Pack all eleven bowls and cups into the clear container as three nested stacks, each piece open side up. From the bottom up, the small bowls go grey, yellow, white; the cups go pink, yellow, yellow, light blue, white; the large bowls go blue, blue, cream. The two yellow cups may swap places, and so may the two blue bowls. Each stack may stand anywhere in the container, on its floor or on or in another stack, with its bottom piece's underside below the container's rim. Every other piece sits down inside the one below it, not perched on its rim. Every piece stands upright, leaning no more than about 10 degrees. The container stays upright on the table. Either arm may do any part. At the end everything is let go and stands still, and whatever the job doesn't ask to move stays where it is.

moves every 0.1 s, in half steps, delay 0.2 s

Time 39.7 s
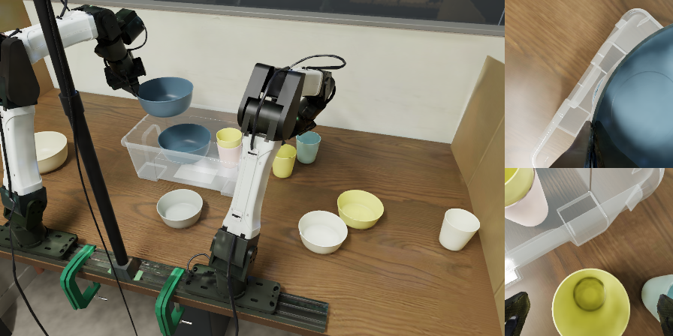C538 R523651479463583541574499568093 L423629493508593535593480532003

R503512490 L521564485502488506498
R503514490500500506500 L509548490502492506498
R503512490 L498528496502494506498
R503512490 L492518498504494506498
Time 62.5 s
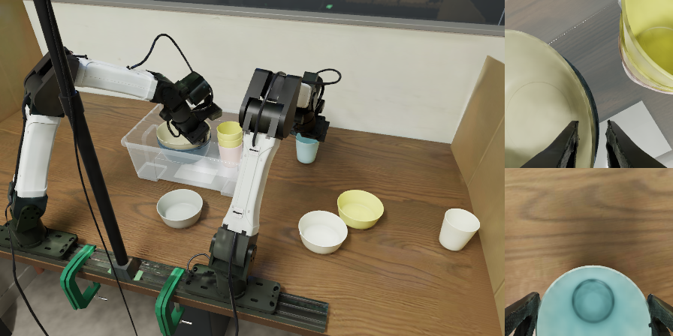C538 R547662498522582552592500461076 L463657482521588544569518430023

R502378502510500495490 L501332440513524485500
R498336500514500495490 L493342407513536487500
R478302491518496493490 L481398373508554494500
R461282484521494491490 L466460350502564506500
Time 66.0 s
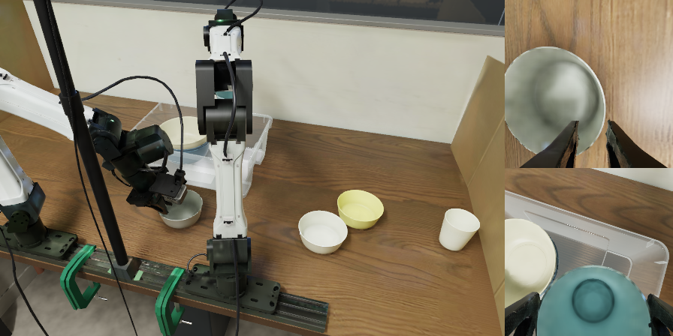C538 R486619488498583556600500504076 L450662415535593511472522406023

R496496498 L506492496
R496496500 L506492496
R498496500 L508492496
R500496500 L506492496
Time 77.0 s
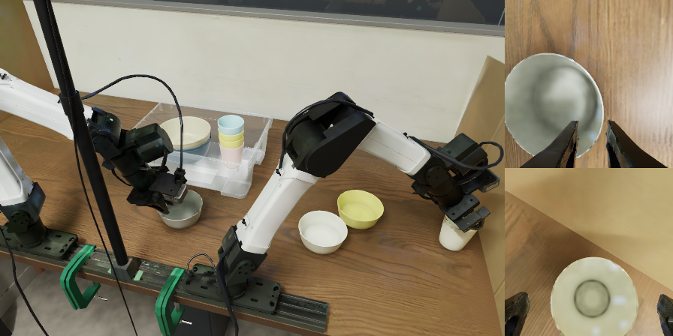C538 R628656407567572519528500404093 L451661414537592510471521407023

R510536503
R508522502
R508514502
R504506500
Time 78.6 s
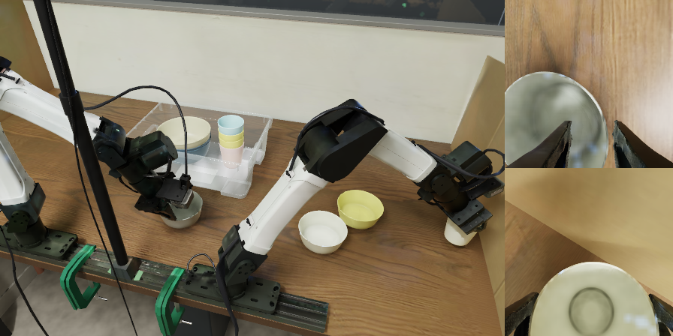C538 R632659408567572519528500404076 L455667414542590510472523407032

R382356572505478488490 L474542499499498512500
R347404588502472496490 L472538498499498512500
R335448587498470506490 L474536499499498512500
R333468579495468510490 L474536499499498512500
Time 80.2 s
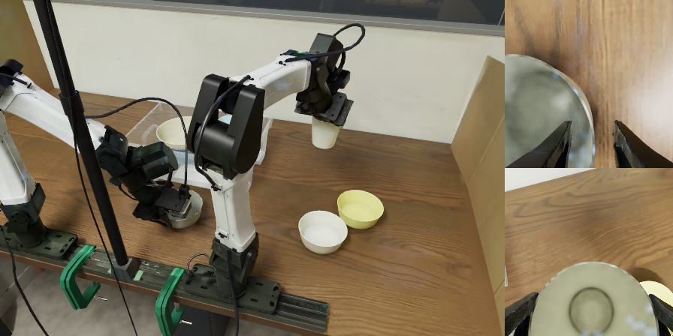C538 R544616457534574558587499450076 L452672414537593509471521407032

R344440571506456498490
R346462574502456500490
R346484574498458502490
R352508570498460502490
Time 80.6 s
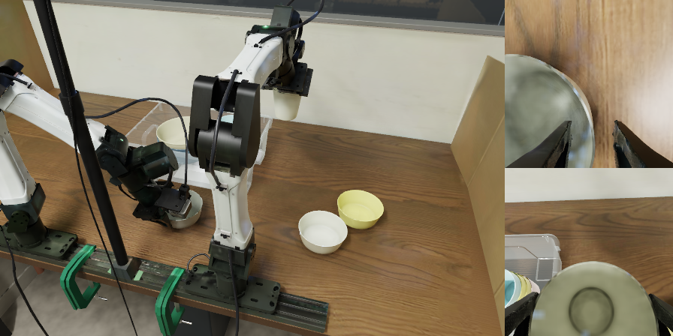C538 R518604471518571568597500475076 L452672414537593509471521407032

R356524566500462502490
R383536552500470500490
R406542539500478500490
R433538522500486500490
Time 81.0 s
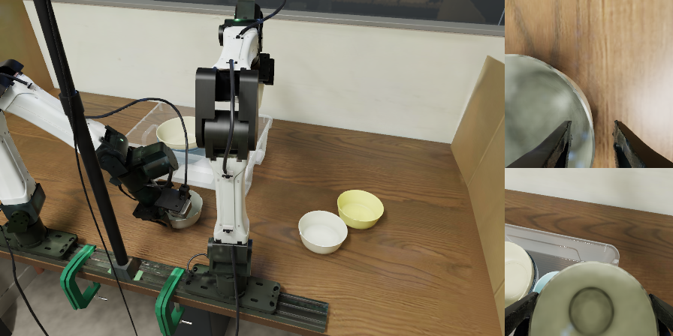C538 R496609484503572570600500496076 L452672414537593509471521407032

R447542509498488500490
R466542496492492500490
R478536491490496499490
R485526489492498502490
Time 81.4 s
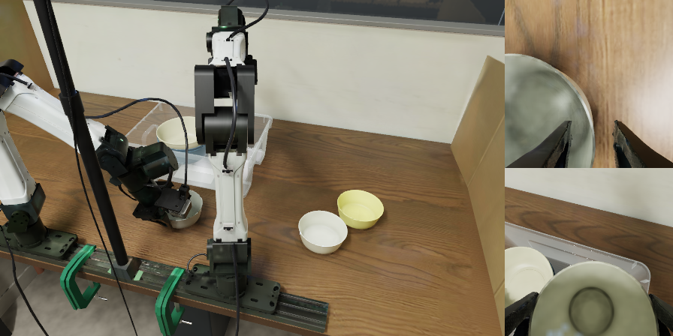C538 R488611489498569572600500503076 L452672414537593509471521407032

R485522487494498502490
R485520487494496500490
R485520487494496500490
R485520487494498500490
R485520487494498500490
R485520487494498502490
R485520487494496500490
R485520487494496500490
R485520487494498500490
R485520487494498500490
R485520487494498502490
R485520487494496500490
R485520487494496500490
R485520487494498500490
R485520487494498502490
R485520487494498502490
R485520487494496500490
R485520487494496500490
R485520487494498500490
R485520487494498500490
R485520487494498502490
R485520487494496500490
R481524487494496500490
R479528485494498500490
R479536485494498500490
R479542485494498500490
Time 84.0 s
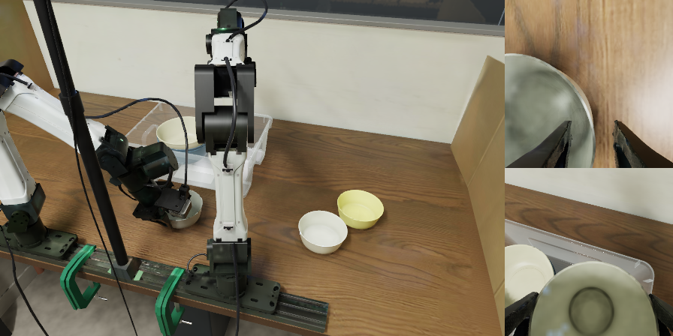C538 R488613489498570571600500503076 L452672414537593509471521407032

R485552485
R485562483
R487572481
R487574479
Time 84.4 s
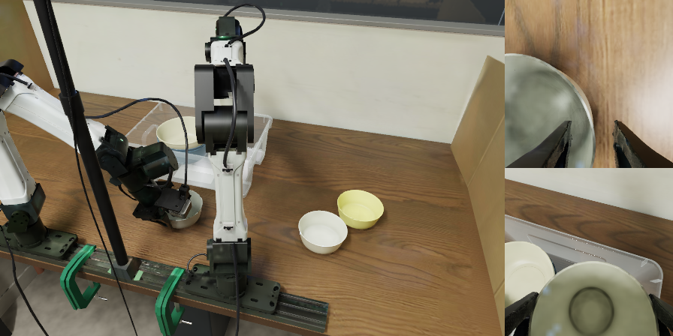C538 R487619489497570571600500504076 L452672414537593509471521407032

R487568479
R486578469490498499490
R486582465486498501490
R485552479494498502490
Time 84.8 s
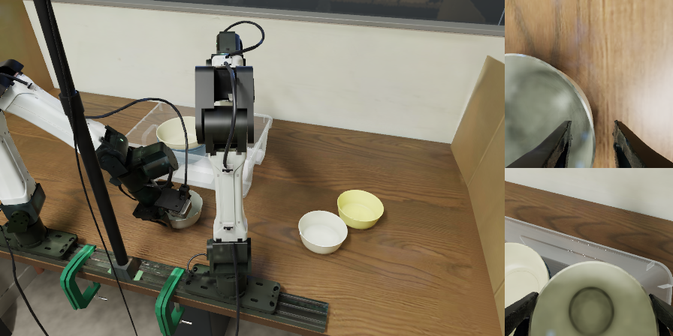C538 R487629489498570572600500503076 L452672414537593509471521407032

R489536483
R491534483494498500490
R491530483494498500490
R491526483494498500490
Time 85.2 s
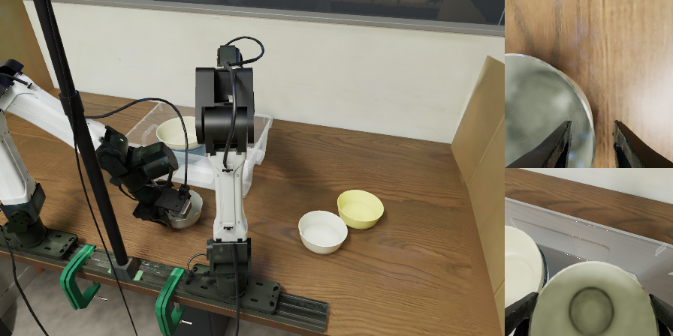C538 R487633489498570572600500503076 L452672414537593509471521407032

R491526483494498500490
R491526483492498502490
R491526481492498502490
R491524483492498502490
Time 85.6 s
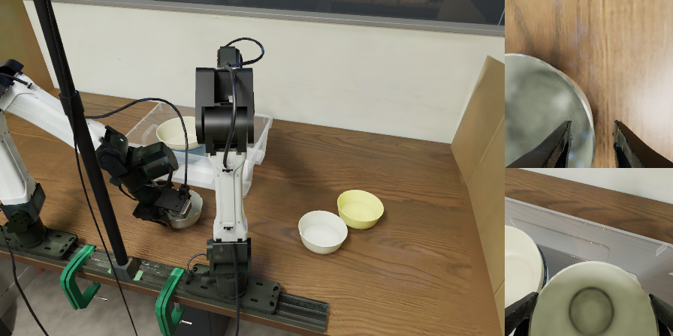C538 R487633489498570572600500503076 L452672414537593509471521407032

R491524483492498500490
R491524483492498500490
R491524483494498500490
R493524484494498500490
R493524482492498500490
R491526481492498500490
R491524483492498500490
R493524484492498500490
R491524483494498500490
R491524483492498500490
R493524482492498500490
R491524483494498500490
R491524483494498500490
R491524481492498500490
R491526481492498502490
R491524483492498502490
R491524483492498500490
R491524483492498500490
R493524484494498500490
R493496488500498500518 L500500500500502500467
R491468489508498500518 L500500500500500500467
R491452483508498500512 L500500498500502500490
R493436476506498500500
R503400452506502500500 L514480501500500492500
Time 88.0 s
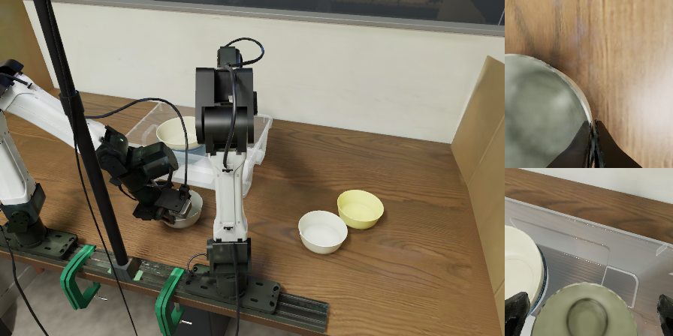C538 R487633489498569572600500503093 L452672414537593509471521407004

R513366439508504498500 L526460503503500484500
R553374419508518496500 L524442503503500486496
R591402405504530494500 L520426503503500486496
R632470395492546492500 L518382505503500488496
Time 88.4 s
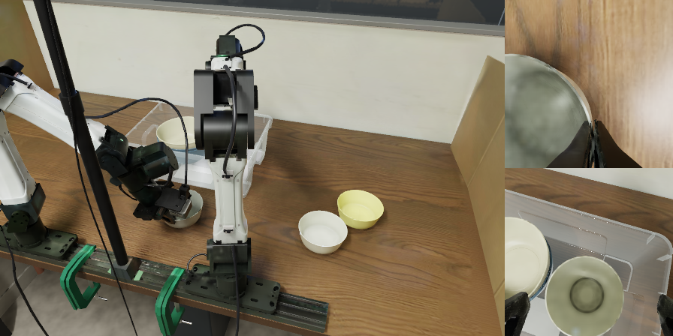C538 R489621480499572570600500502093 L452671414537592510471521407004

R644518398484552491500 L522344507503498486496
R644568400476556491500 L527314520503492484496
R642600400468558492500 L524306529503486484496
R638606404470560492500 L521324557503476488496
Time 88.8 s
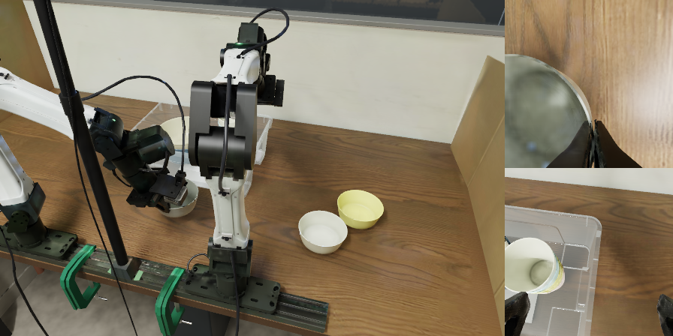C538 R512619466519575563597495476093 L451655414534594509471520406004

R637600407472560492500 L517342585502466492496
R633606415474558495500 L519378623502454494496
R631616417474558497500 L522416645502448498496
R621624419474554499500 L519454663502446500496
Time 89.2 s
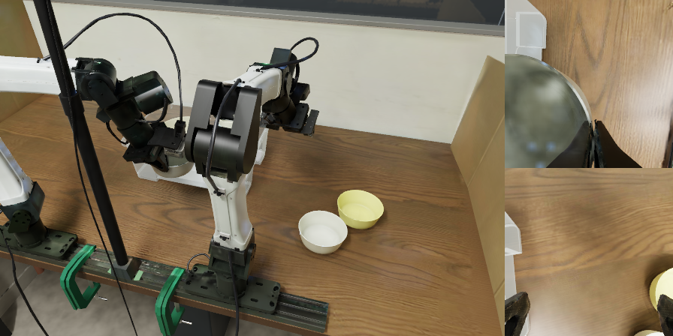C538 R536634454539581544584487448093 L453630425534593514486520403004

R615624420476550499500 L519470671504446498496
R592610429480540499500 L512492673504448496496
R572598434484534501500 L509506671504452494496
R543572448488522501500 L501526662504456496496
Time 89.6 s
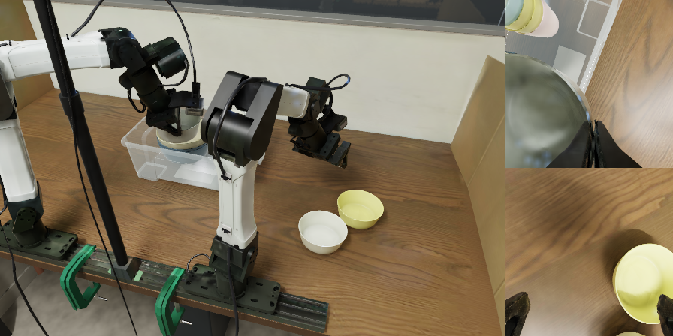C538 R558652445549584524567481428093 L456627452526594523515519403004

R526554457490516501500 L499538656506460494496
R508534468492508502500 L491542628506468494496
R497524474492506502500 L484542603506474496496
R491520477492504502500 L486526571506482496496
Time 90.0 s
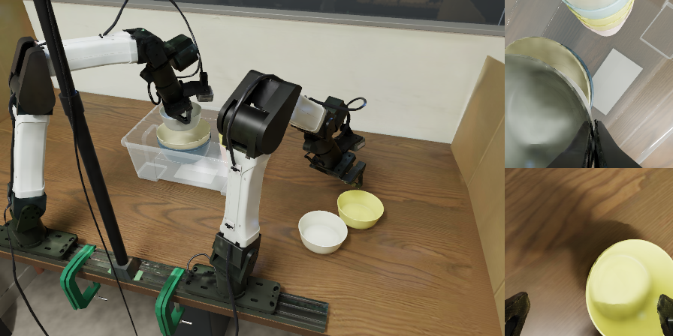C538 R565659441551584517560479423093 L456637477520594528537519409004

R489520477494504502500 L489516549504488498496
R489520477494504502500 L490506530502494498496
R489520477494504502500 L493500520
R489518479494504502500 L495496514
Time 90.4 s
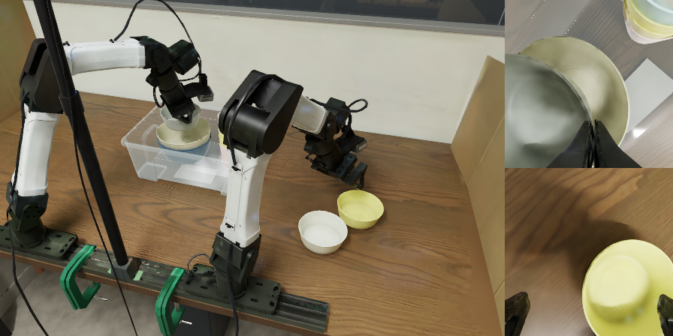C538 R566660441551584517560479423093 L455642485519593531543520412004

R489518479492502502500 L495496512
R489518479492502502500 L495496512
R489518479492502502500 L495496510
R489518479492502502500 L495496510
R489518479492502502500 L495496510
R491514481494502502500 L495496510
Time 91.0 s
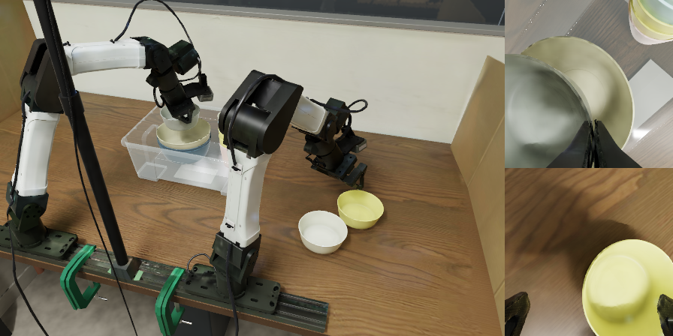C538 R565660440551584517560479422093 L455642485520593531543520412004

R493508488 L495496510
R496502494 L495496510
R496500496 L498496508
R496500496 L500496504
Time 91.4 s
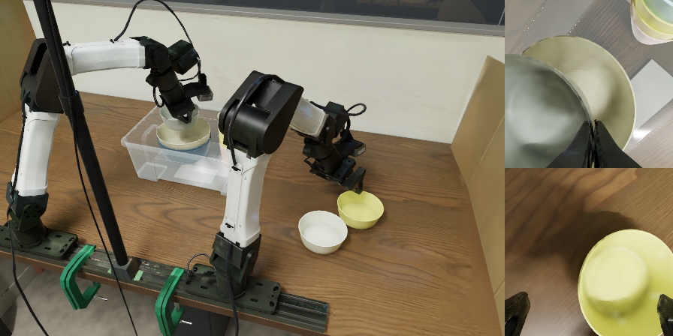C538 R565662439551585514559477423093 L454642486520593531544520413004

R496500496 L502496504
R496500498 L502496502
R496500496 L502496502
R496500498 L502496502
R496500498 L502496502
R496500496 L502496502
R496500498 L502496502
R496500498 L502496502
R496500498 L502498502
R496502498 L502496502
R496500498 L502496502
R496500498 L502498502
R498502498500500502460 L502510502
R500504498500500502460 L502520504
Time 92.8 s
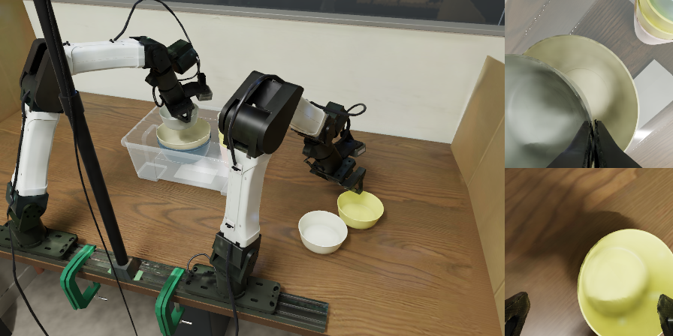C538 R565662439551585514559477423093 L454642486520593532544520413004

R502508500500502502462 L498546500
R502512500500502502479 L492572494496500506496
R504516502500502500490 L489584489496500508496
R506518504 L488584491496500506496
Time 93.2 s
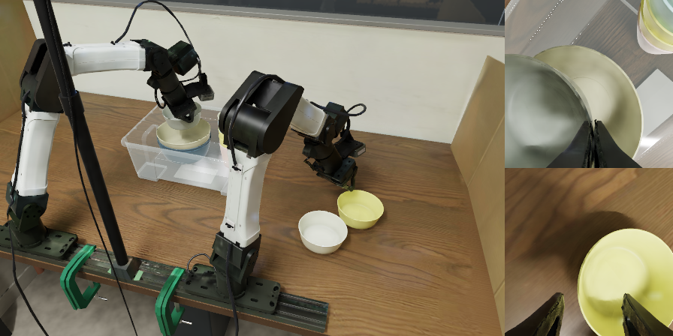C538 R565663438551585513559477423033 L456645488522591534545522413004

R506528504 L489576489496500506496
R504538504 L489566489496500508496
R504542504 L489552489496498506496
R504540504 L491542489496498506496
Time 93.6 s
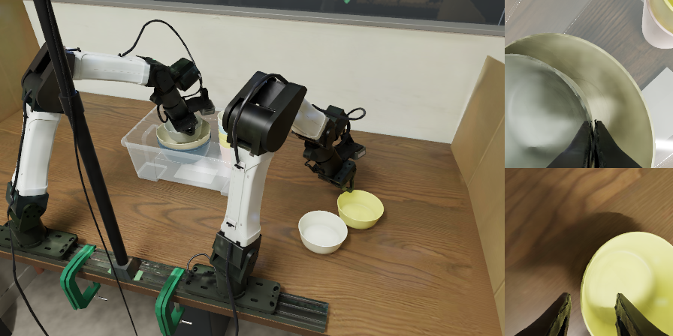C538 R566666440552585514559477422033 L456656488522592534545521413004

R502530502 L489530489496500506496
R502522500 L490522491496500506496
R500512500 L490518491
R500508500 L492516492
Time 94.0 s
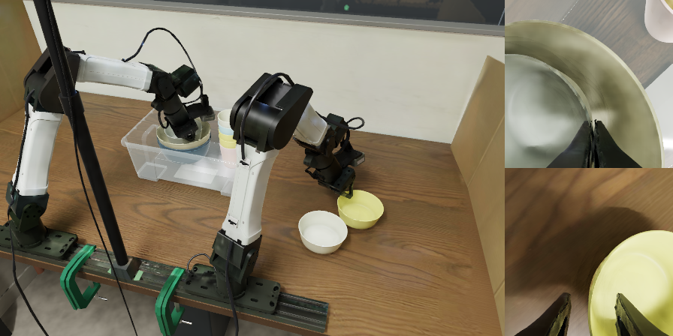C538 R566671440551585514559477422033 L455659488521592533545521413004

R500506500 L492516492
R500504500 L492516494
R500504500 L492516494
L492514494
L492514494
L492512494
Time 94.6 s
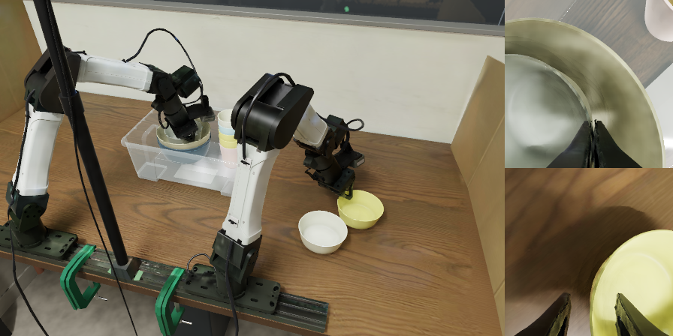C538 R567672441551585513559477422033 L455659488521592533545521413004

L492512494
L492512494
L492512494
L492512494
L492512494
L492512494
L492510494
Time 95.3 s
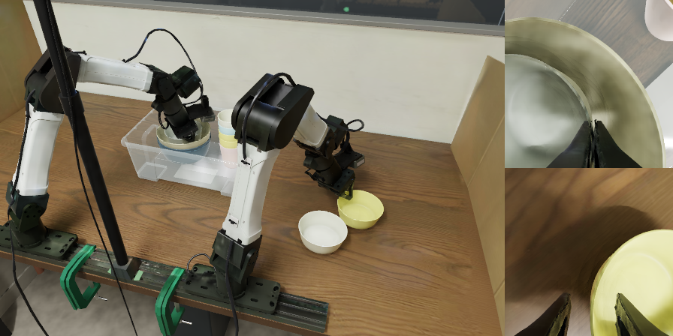C538 R567672441551585513558477422033 L455660488521592533545521413004

L496506496
L496504498
L498502498
L498502498
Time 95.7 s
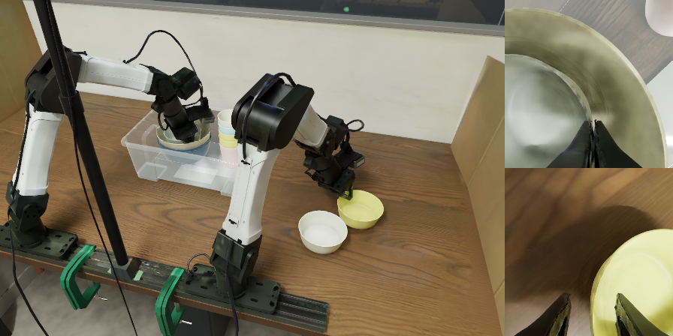C538 R567672441551585513558477422033 L454661487520593532544521413004

L498502498
hold
L498502498
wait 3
R500500500500498500467 L506474504506500494517
R500500500500498500467 L513448511511500491517
R500500498500498502491 L512434505511500491512
L510418499511502491500
R507476510506500496500 L505376488511500487500
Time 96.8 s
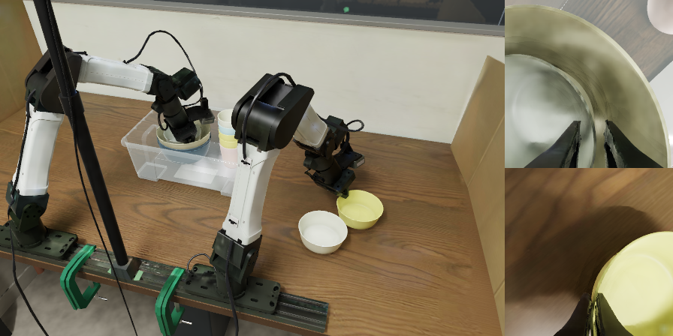C538 R567672441551585514558477422005 L454661487519593532544521413020

R515452521512500493500 L501336480513500481500
R515436519510500493496 L467320478518488471500
R513418517510498493496 L433326476518478465500
R495374522512490493496 L390370468510466465500
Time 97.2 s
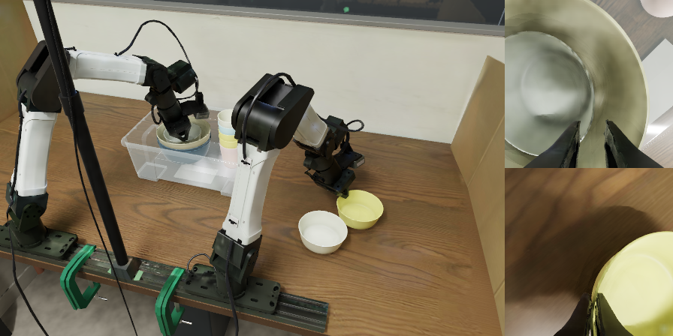C538 R567672440551585513558477422005 L450648483519593533545521414020

R480332529515482489496 L362418468502456468500
R442320543519464489496 L351456470498446468500
R405330555517446489496 L353470472500442464500
R369362557510430497496 L353470480506436460500
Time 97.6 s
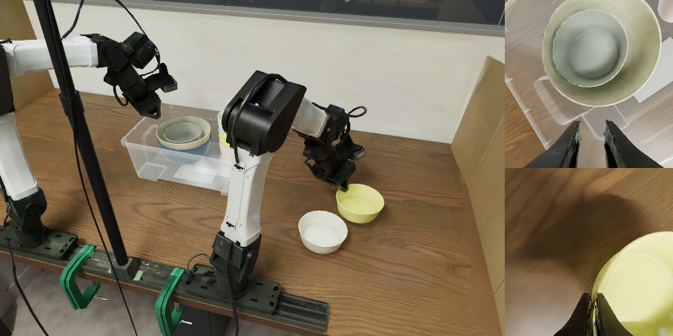C538 R563658439550585514561476425005 L427633479521588542566518427020

R357384554506422498496 L355466486512434461500
R353390554506416500496 L360468488514434465500
R349390554508410500496 L362472488516434467500
R345382555512404499496 L386476492513444475500
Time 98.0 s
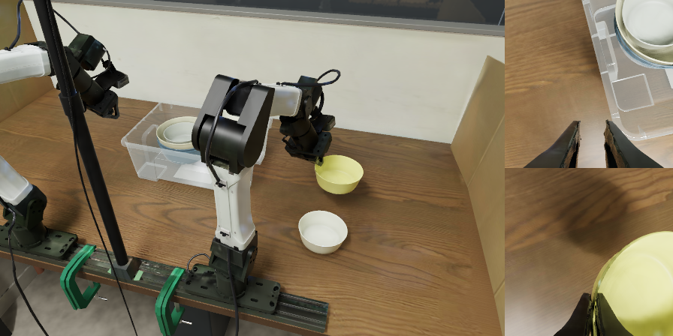C538 R540644444540587528585476452005 L399631476515584553591509459020

R341378553514400499496 L406478493513454481500
R335380553514396501496 L442480495511472485500
R331384551514394501496 L462482496509482488500
R323394548514394503496 L486482499509492490500
